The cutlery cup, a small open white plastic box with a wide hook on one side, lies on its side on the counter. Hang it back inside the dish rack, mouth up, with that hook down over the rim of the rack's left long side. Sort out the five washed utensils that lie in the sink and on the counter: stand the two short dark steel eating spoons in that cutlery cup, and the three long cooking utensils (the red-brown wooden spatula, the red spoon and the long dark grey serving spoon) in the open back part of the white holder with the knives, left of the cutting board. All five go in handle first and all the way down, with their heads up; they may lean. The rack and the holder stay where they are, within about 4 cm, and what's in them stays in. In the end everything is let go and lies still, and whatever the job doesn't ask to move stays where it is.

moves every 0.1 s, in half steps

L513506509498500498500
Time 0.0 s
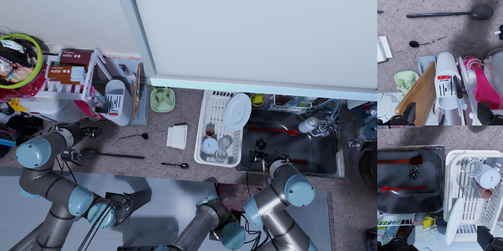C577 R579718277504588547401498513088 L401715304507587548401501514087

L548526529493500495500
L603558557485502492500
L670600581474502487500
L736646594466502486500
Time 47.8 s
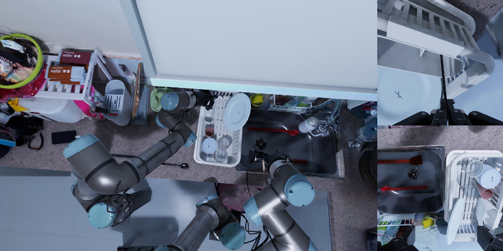C577 R579718277504588547401498513088 L538763353574560530466494594004

L494546499
L496534498
L498524498
L498514498502500502540
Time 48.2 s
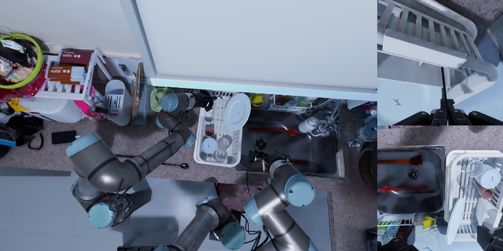C577 R579718277504588547401498513088 L538767353574560530466494594004

L498510498502500502540
L498508498502500502540
L500506498500500502540
L500504498500500500532
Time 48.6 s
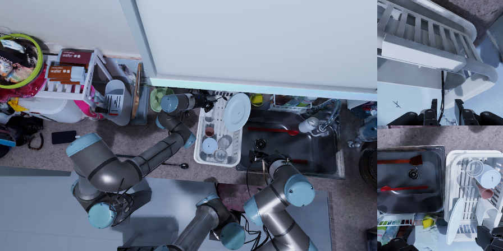C577 R579718277504588547401498513088 L537768353574560531466493594036

L500502498500500500516
L500502500
hold
hold
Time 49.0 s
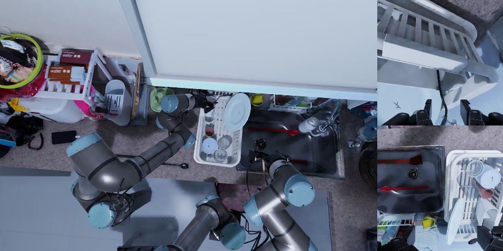C577 R579718277504588547401498513088 L537769353574560531467493594044

hold
hold
hold
hold
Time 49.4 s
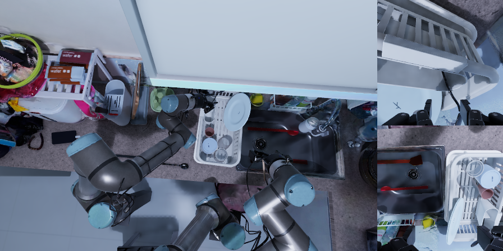C577 R579718277504588547401498513088 L537769353574560531467493594044

L466474486
L432448471
L407424442500500500490
L394410417500500500490
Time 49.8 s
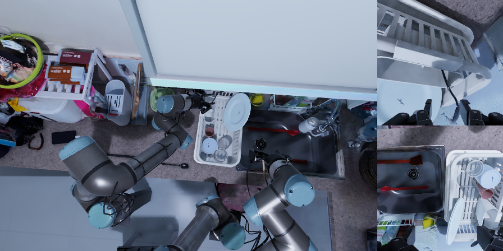C577 R579718277504588547401498513088 L531764350574560531466493594044

L390404398499498506490
L416426415
L415426409499496510500
L414426403500494514500
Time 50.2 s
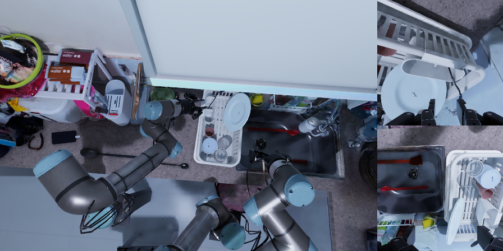C577 R579718277504588547401498513088 L520753339572562531466493594034

L405418394500494518500
L396412385501492524500
L392408379501490528500
L415430407501492524500
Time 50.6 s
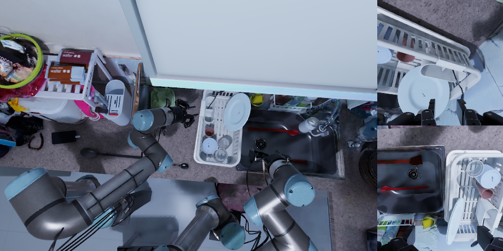C577 R579718277504588547401498513088 L509743326565568533464490593034

L413430405503490526500
L411428403503490528500
L429442424502492522500
L448458446502494516500
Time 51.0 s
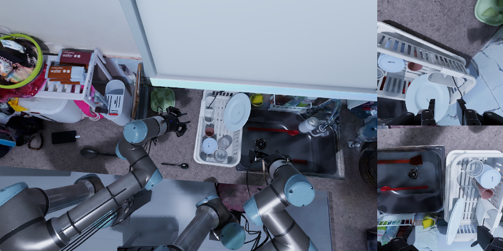C577 R579718277504588547401498513088 L499734315556574536461485591034

L468478467501498510500
L484490484
L491496491
L495500494
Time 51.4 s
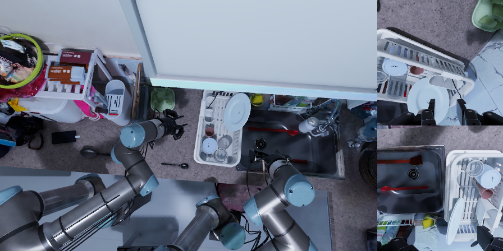C577 R579718277504588547401498513088 L496732312554576537461483591034

hold
hold
hold
hold
L516558480493506513500
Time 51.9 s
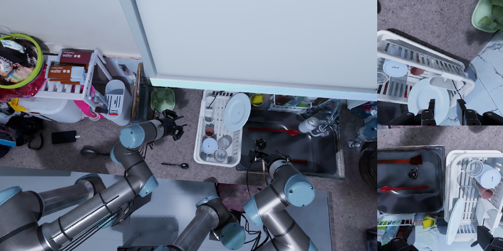C577 R579718277504588547401498513088 L496732312553576537461483591034

L539696417479524547500
L537694417479524547500
L528832336466544586500
L512770362472536572500
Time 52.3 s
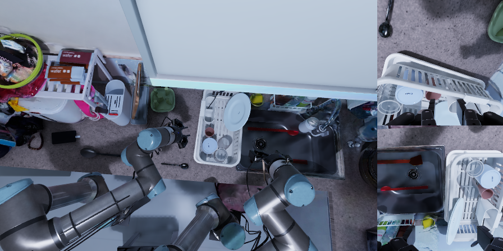C577 R579718277504588547401498513088 L500757301540589524475485596034

L503708389478528557500
L459768338473542582500
L459706370479534565500
L414754329474546588500
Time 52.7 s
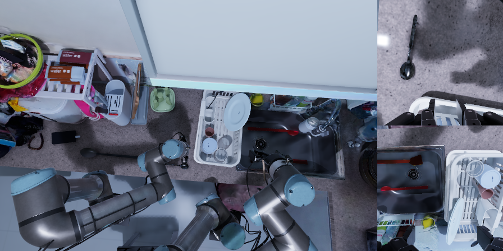C577 R579718277504588547401498513088 L499783286518598512491490599034

L425690368482536569500
L414668379483534566500
L436610419489524546500
L456568449493516529500
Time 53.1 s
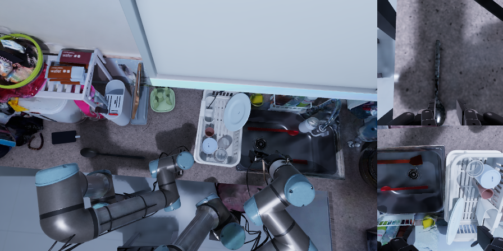C577 R579718277504588547401498513088 L489808269488599503509498600034

L475538471496508517500
L486518485499504508500
L493510493
L498504498
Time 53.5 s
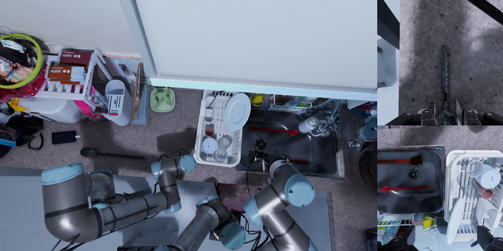C577 R579718277504588547401498513088 L487811266483598502512500599034

hold
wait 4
L502508502500498498500
L500518504500496500500
L500524502
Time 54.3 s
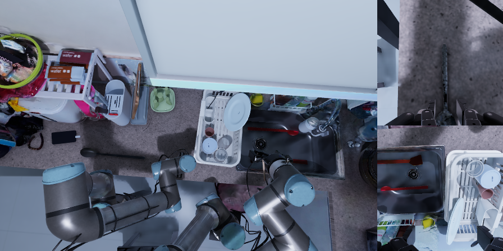C577 R579718277504588547401498513088 L487812267483598502512500599034

L498526502
L498524500
L498520500
L498516498
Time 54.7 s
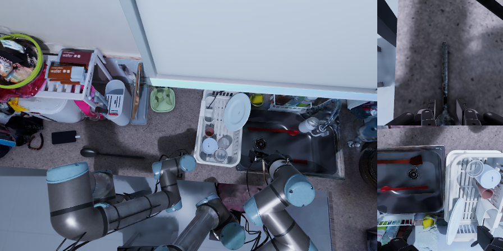C577 R579718277504588547401498513088 L487814267482598502511500599034

L498512498
L498508498
L498506498
L498504498500500500466
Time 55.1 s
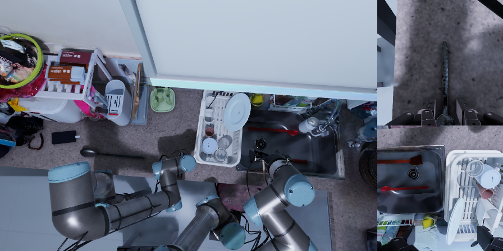C577 R579718277504588547401498513088 L487816267482598502511500599034

L498502498500500500466
L498502498500500500466
hold
L500500500500500500476
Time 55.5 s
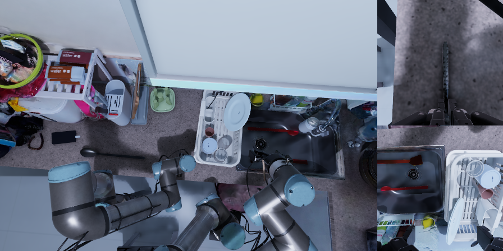C577 R579718277504588547401498513088 L487816267482598502511500599009

L500498500500500500492
L500498500500500500495
L500498500500500500495
L500498500500500500495
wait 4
L504456514494496483495
L507410527490492469495
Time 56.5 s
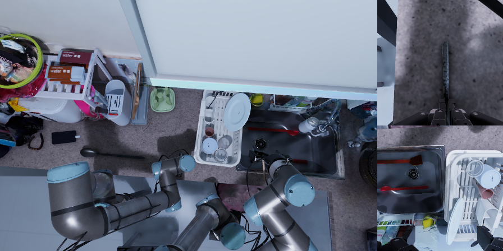C577 R579718277504588547401498513088 L487814267484599501510500599006

L514372549487488453495
L517346564485488443495
L524332574489488437495
L519366560492492451495
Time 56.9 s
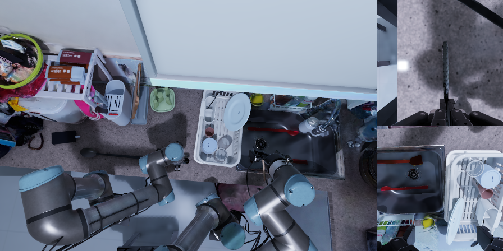C577 R579718277504588547401498513088 L489798273505600495506505600006

L523364562496492448495
L527358559498494446495
L531344563501494441495
L534332569505496437495
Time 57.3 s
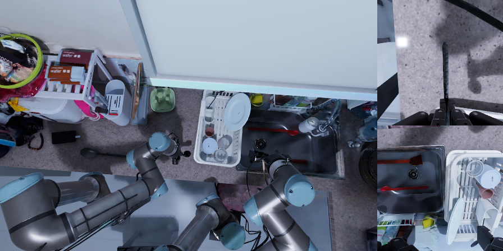C577 R579718277504588547401498513088 L492781281528596494504505600006

L524368554506498451495
L523368558508498449495
L515406543508500463495
L512434531505500475495
